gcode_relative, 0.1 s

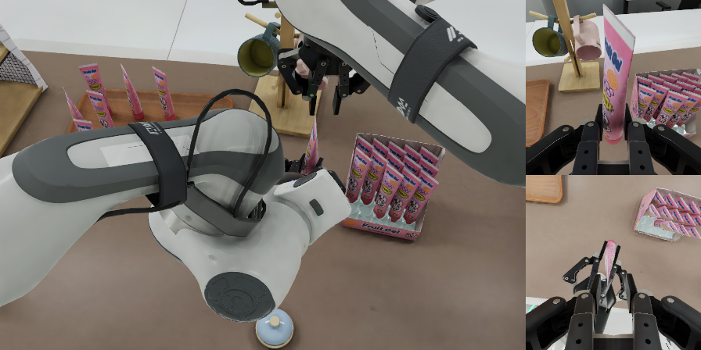R 459 -24 373, 0 1 -100, 13 -99 -1, 30. L 460 -16 233, 86 -19 -48, -22 -98 0, 24. Camera 2 2 851, 57 7 -82, 12 -99 -1

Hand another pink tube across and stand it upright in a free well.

T1 G91 G1 X0.0 Y0.0 Z0.0 A0.0 B0.0 C0.0 S30.2
T2 G91 G1 X0.0 Y-0.3 Z1.9 A-0.1 B0.1 C-0.5 S0.1
